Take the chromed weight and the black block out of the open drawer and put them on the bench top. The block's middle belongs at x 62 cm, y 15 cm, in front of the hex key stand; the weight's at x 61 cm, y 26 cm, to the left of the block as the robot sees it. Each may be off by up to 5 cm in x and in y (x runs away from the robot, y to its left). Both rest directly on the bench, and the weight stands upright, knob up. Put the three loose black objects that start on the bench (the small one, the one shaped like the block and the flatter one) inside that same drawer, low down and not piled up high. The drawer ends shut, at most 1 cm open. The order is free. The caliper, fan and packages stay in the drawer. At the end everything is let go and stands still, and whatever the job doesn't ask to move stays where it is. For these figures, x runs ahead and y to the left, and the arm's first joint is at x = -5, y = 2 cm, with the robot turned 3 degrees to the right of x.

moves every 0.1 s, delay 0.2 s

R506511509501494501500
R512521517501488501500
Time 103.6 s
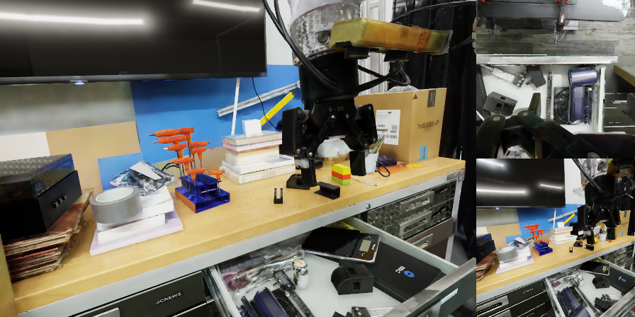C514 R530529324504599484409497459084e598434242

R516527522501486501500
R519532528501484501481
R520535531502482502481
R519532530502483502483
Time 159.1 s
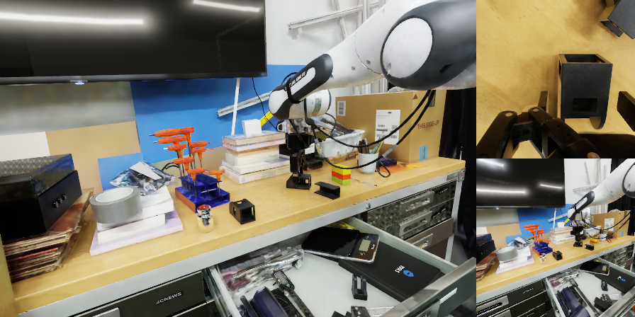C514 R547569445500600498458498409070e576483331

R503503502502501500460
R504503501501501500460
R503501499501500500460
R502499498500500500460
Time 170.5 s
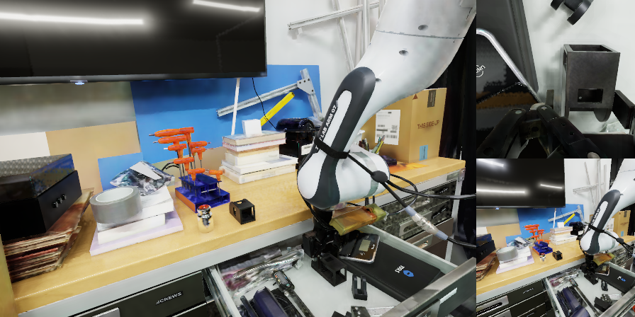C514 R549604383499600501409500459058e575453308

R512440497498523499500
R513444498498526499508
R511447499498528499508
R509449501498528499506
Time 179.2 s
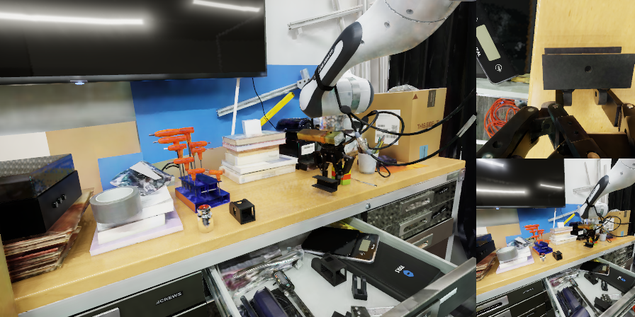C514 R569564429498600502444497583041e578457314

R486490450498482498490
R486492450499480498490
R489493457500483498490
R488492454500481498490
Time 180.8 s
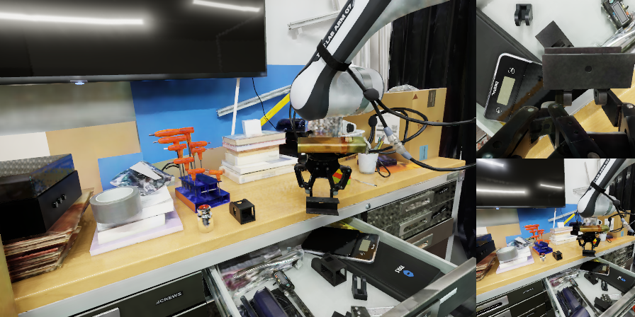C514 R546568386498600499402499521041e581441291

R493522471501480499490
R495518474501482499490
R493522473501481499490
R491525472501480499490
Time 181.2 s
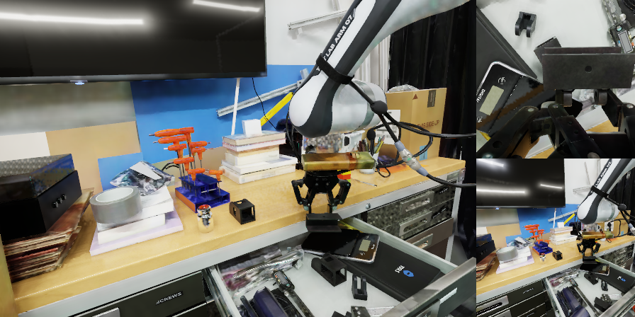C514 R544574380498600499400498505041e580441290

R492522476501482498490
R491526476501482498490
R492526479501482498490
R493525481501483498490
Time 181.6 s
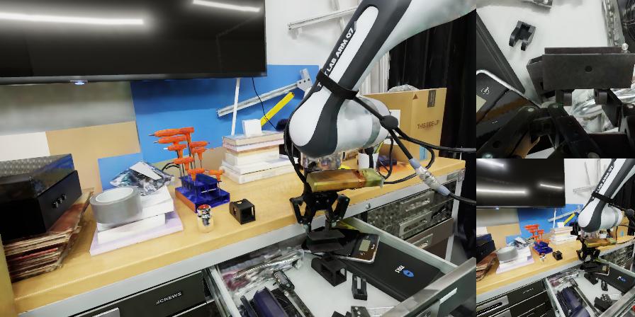C514 R540582372498600499401498485041e578441291

R496519486501487498490
R498517491501489499490
R499515494501490499490
R500514496501490499490
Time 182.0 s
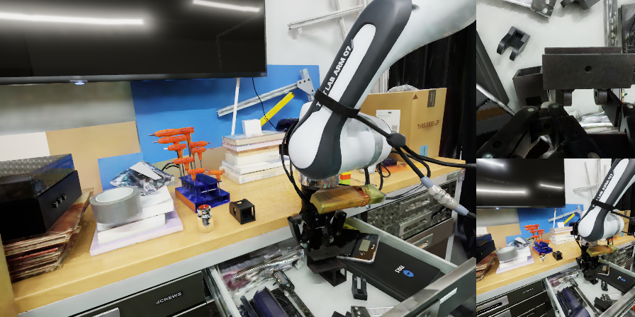C514 R538588367499600499404498474041e576442292

R501514496500491499490
R501512497500492498490
R501511498500493498490
R501510499501494499490
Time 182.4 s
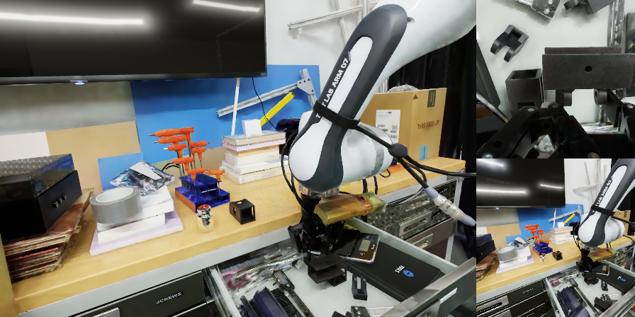C514 R537592366499600499406498466041e575444294

R501510499501494499490
R501509499501494499490
R502506499500496499490
R503503500500497499490
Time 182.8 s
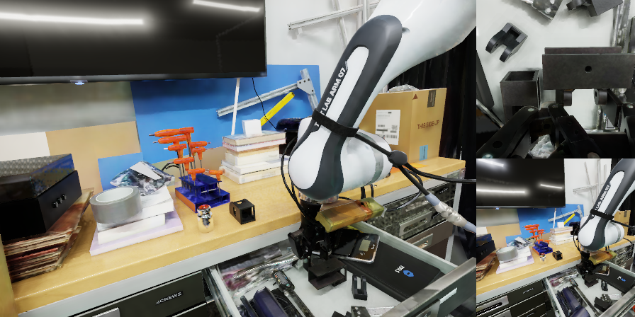C514 R537595365499600499408498461041e574445296

R503501501
R503500502
R503500502
R503500502
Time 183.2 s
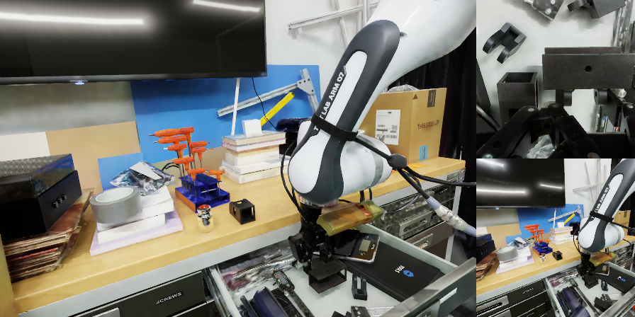C514 R537596365499600499409498460041e574445296

R502500501
hold
hold
hold
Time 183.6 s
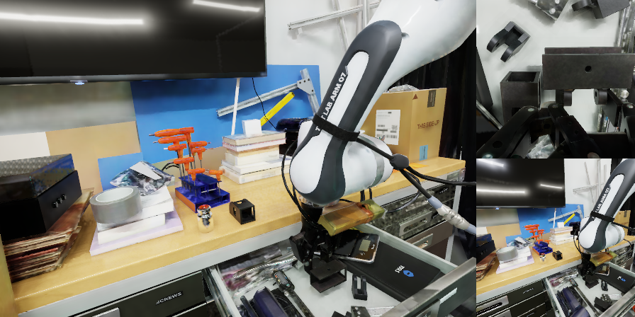C514 R537596365499600500409499459041e574445297

hold
R499508502
R498516503
R497524504
R496530505
R496528505
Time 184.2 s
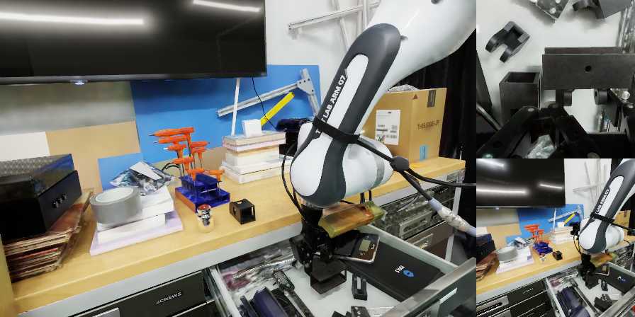C514 R537598365499600500409499458041e573447298

R497525506
R497520505
R498516505
R498511504
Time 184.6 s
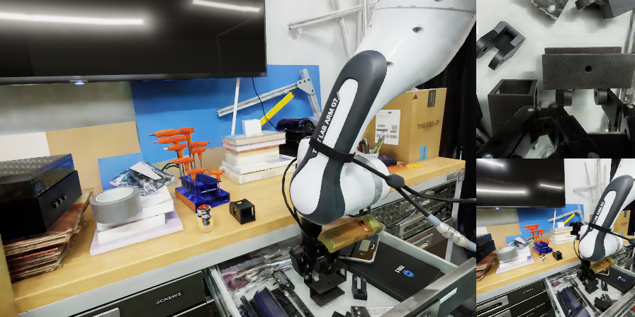C514 R537607365499600499409499458041e571451303

R498508504
R498505504
R498503504
R498502504501501500514
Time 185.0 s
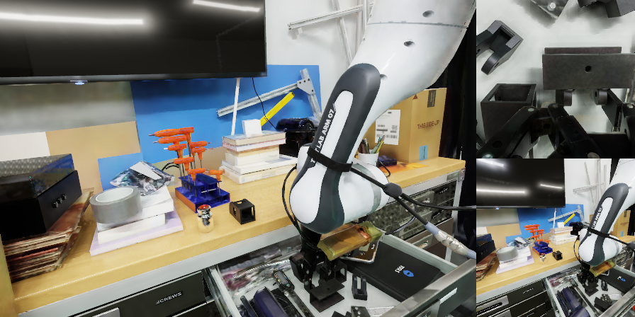C514 R537609365500600499409499458041e570452305

R499501504501501500514
R499501503500501500514
R500501502500501499508
hold
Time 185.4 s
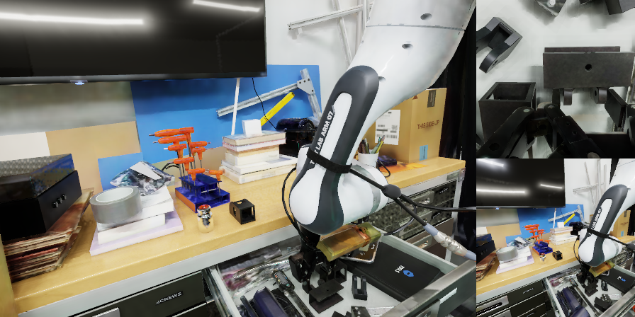C514 R537609366499600500409499458055e569453306

hold
hold
hold
hold
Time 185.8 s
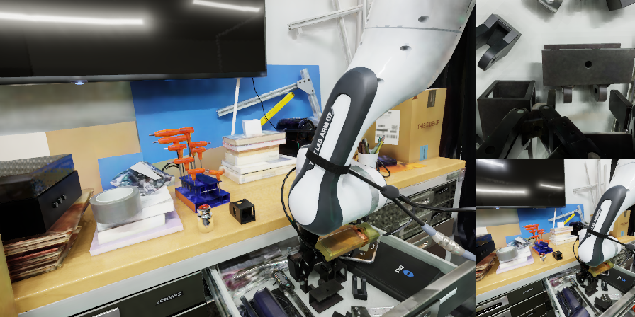C514 R536609366499600500409499459055e569453306

hold
hold
R500483496
R501466494
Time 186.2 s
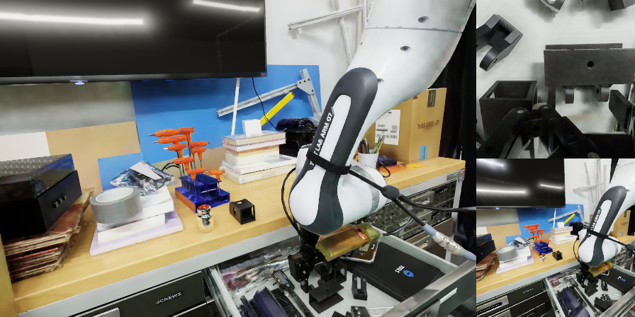C514 R537609366500600500409500459055e570452305

R514453489
R527444484
R540451477
R549460471
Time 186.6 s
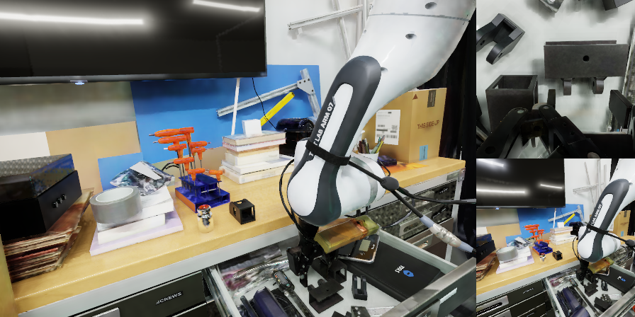C514 R538602367500600500408500460055e572449301

R553470469
R540480474
R539482475
R539481475500497501500
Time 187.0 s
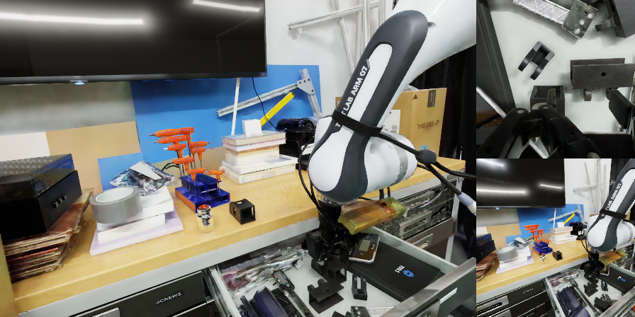C514 R551593361501600500408501461055e579441291

R544480474500497501500
R536482478
R538482477
R540483475
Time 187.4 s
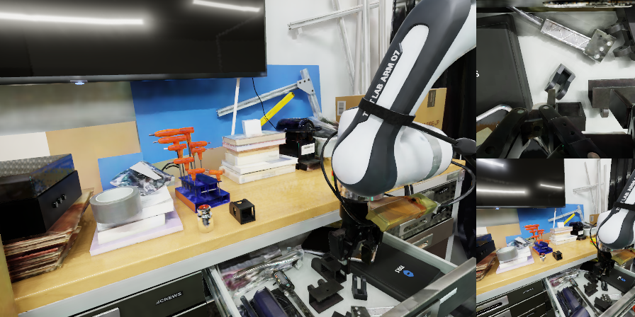C514 R560590358501600499408501461055e584439286

R545484473
R536487477
R537488476
R538490474
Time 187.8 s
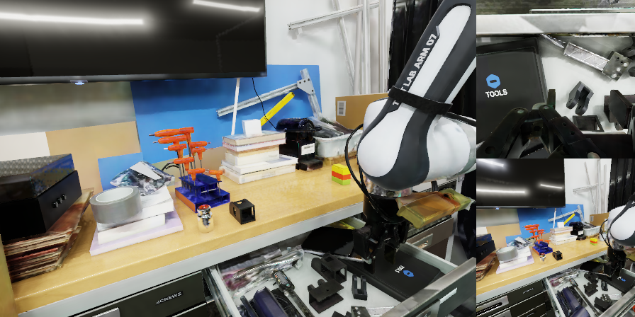C514 R572587353501600499408501461055e589436279

R544492472
R535493477
R535493476
R536493476501498502500
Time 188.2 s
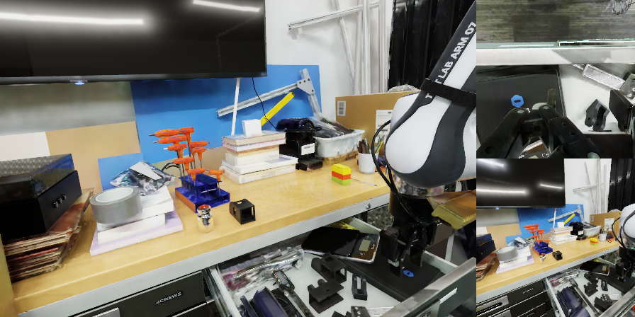C514 R581587348501600499408501461055e592435275

R542493473501498502500
R533494478502498501500
R533500478502498501500
R532506478502497501500
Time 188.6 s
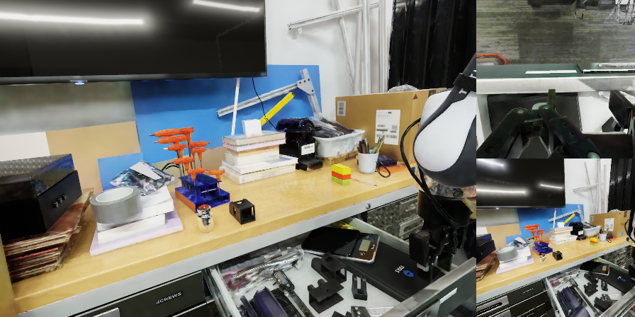C514 R592586344501600498408500461055e596434270

R534511478502497501500
R526509483502498501500
R515514489503498501500
R506519495503497501500
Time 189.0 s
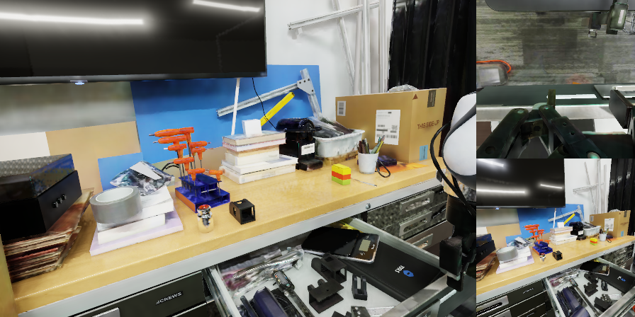C514 R601588339501600498408500461055e598434269

R503523497502497501500
R502524497
R501522498
R501519499
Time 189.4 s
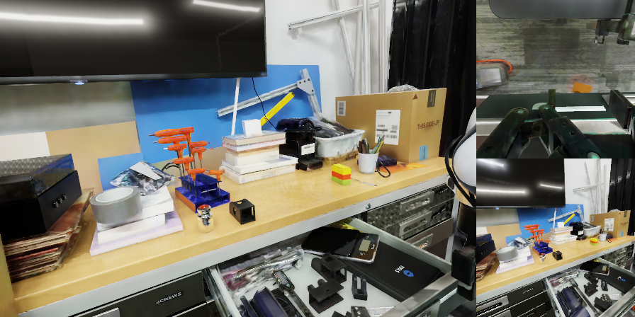C514 R602593337500600499408499460055e597435274

R501516500
R502514502
R502513502
R501512502
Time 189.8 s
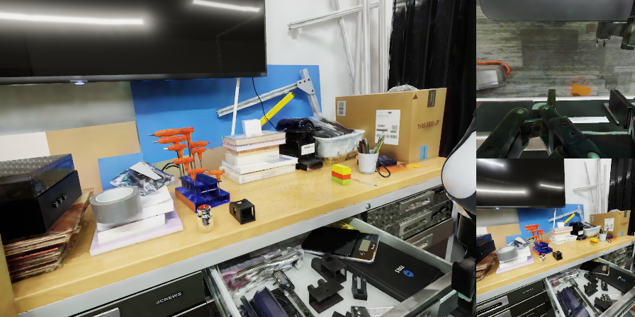C514 R602597337499600499408499460055e596436280

R500509502
R500507502
R501504501
R501503501
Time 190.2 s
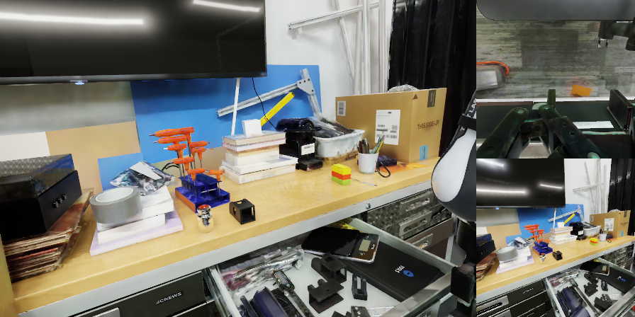C514 R602600337499600498409499460055e594437284

R501502501
R501501501
R501501500
R502501499
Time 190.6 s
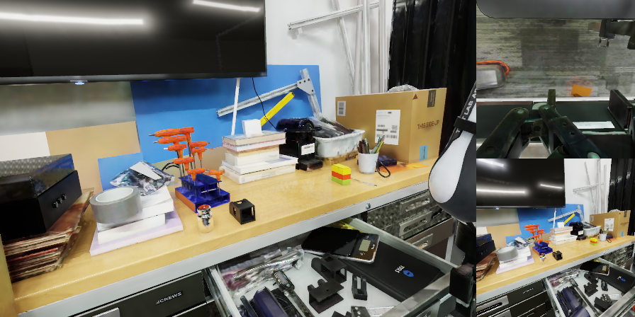C514 R602600338500600499409499459055e594437285

R502501498
R502500498
R502500498
R501499498
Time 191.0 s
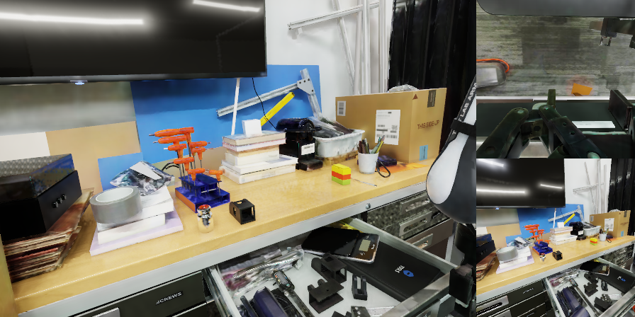C514 R602600338500600500409500458055e593438285

hold
hold
hold
hold
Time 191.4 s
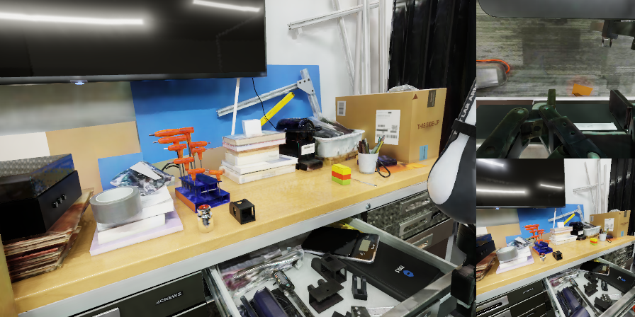C514 R603601338500600500409500459055e593438285

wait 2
R496501507
R493503514
R492503517
R493503519
R495504520
R495505520
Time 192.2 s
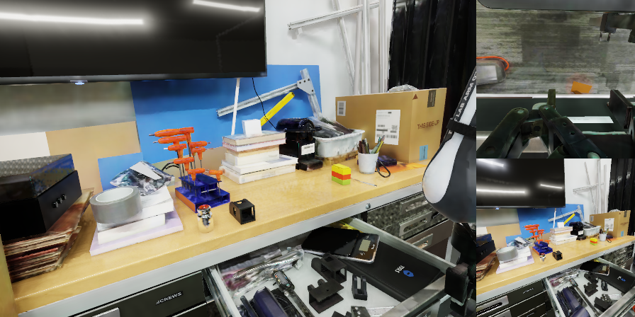C514 R600600340499600501409500458055e593438286

R491506523
R488506526497502500500
R483506534497502500500
R480505540
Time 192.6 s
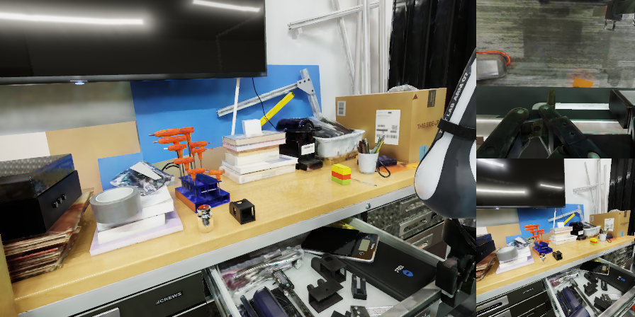C514 R600600345500600502410500457055e592439288

R478505544
R477505546
R478506546501501499500
R478506544503501499500
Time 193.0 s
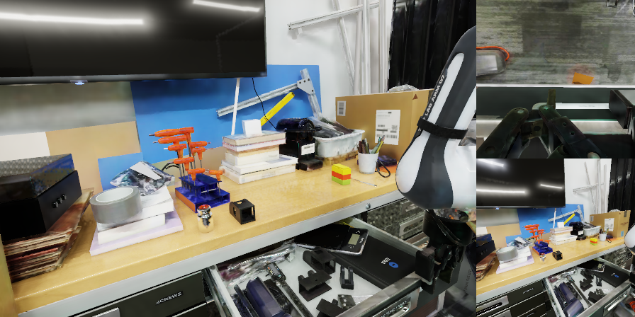C514 R595600355499600502409500458055e590440292

R479507543507501500500
R480508542509501500500
R480508542511502501500
R482508542512501501500
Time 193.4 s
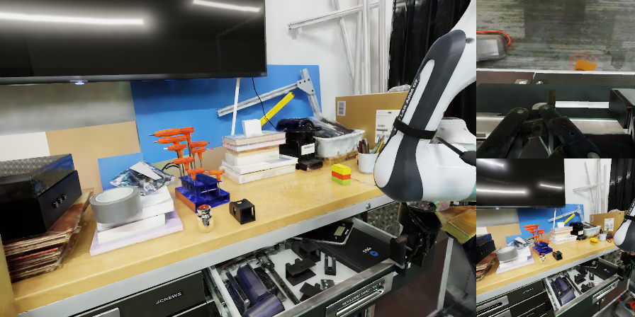C514 R589599366499600509410503457055e588443297

R483508543513500501500
R484508544513500501500
R484508544513499502500
R484508545512499502500
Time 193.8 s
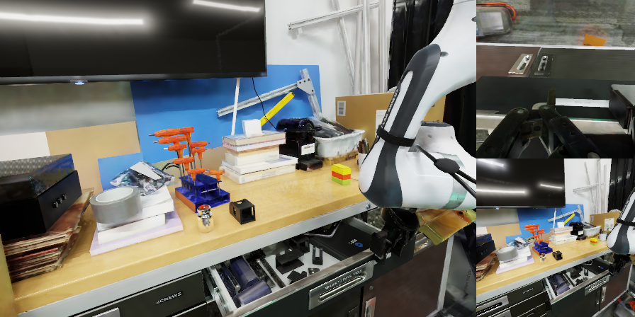C514 R584599377498597523409508458055e587446302

R484508544512499502500
R484509543512499502500
R483509541512499502500
R484510539511498502500
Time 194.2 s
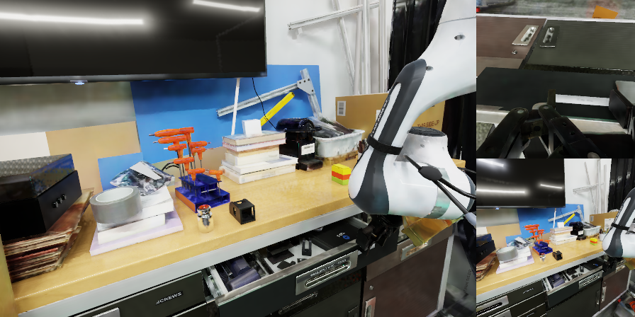C514 R580599388497593536410512459055e589450308

R485510536509498502500
R486510534508498502500
R486509531505499502500
R486509529503499502500
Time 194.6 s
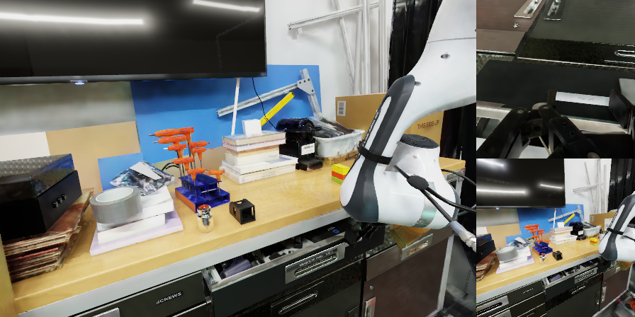C514 R576599397495589546410516460055e590455313

R487508527
R487508525
R487508521
R487509519
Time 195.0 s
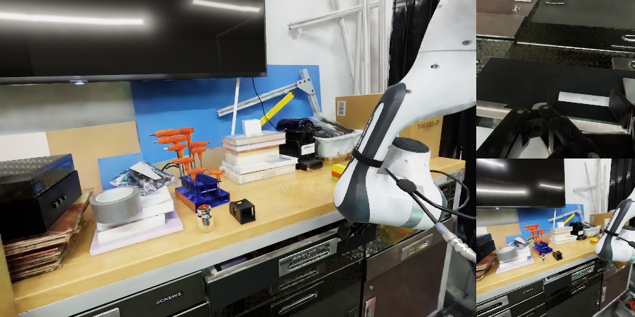C514 R574599403494587549410516460055e590458316

R489509515
R491509513
R493509510
R494509508
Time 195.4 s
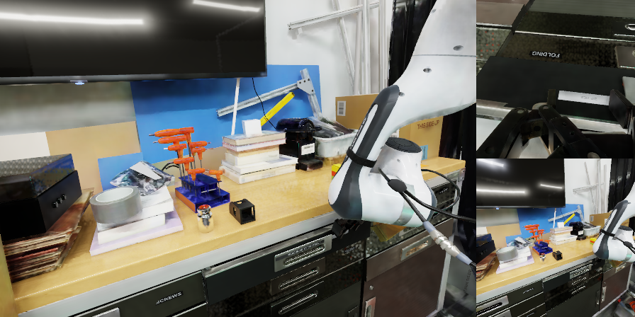C514 R572599407493587550410516460055e590459317

R495510506
R495510505
R502506491
R507503479
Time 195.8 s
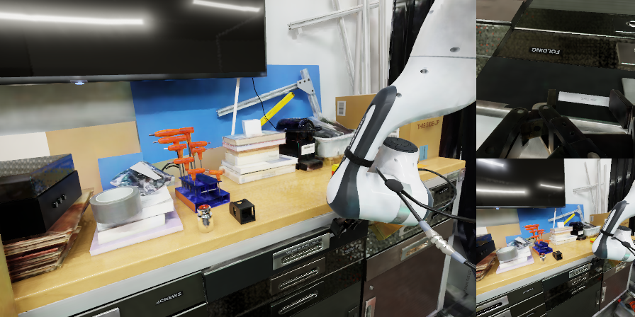C514 R572599408493587549410516460055e589459318

R513489466494500500529
R519474456492501499529
R520452450488501498525
R519439448485501498517
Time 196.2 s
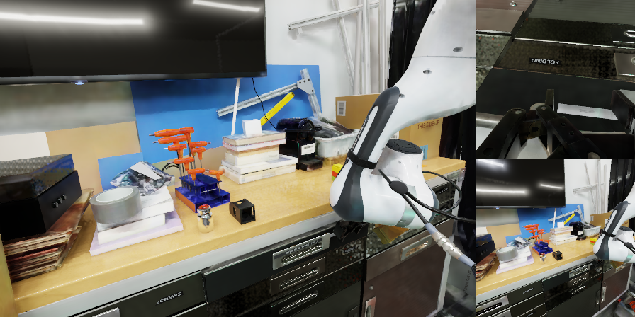C514 R575600402494588546410515460067e589456314

R512444457487502499509
R502459468492502500500
R495478476495502501500
R496495482497501501500
